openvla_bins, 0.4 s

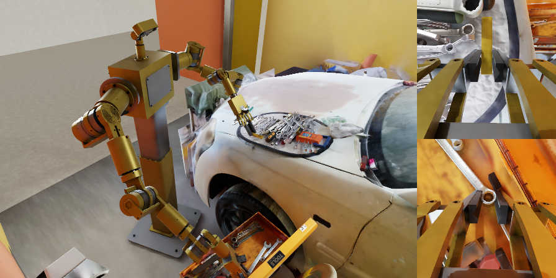R 169 607 1125, 45 68 58, 20 56 -81, 21. L 251 -40 1447, 47 88 11, -74 45 -50, 17. Camera 787, 0 -83 -56

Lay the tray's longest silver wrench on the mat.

115 109 110 126 130 130 0 126 118 124 128 128 128 112
